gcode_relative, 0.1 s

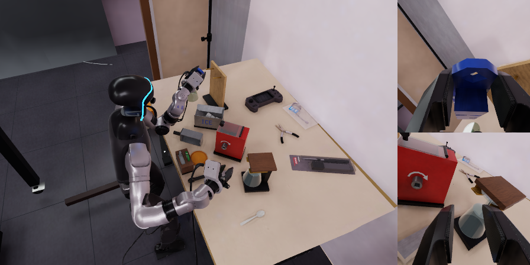R 296 -236 190, 83 53 -19, 56 -76 34, 30. L 360 205 309, 79 58 21, 58 -57 -58, 36. Camera 29 -636 965, 23 60 -77, 93 -36 0

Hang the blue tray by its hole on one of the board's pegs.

T1 G91 G1 X0.0 Y0.0 Z0.0 A0.0 B0.0 C0.0 S30.5
T2 G91 G1 X8.6 Y5.8 Z-11.2 A-6.9 B2.6 C-2.8 S0.0
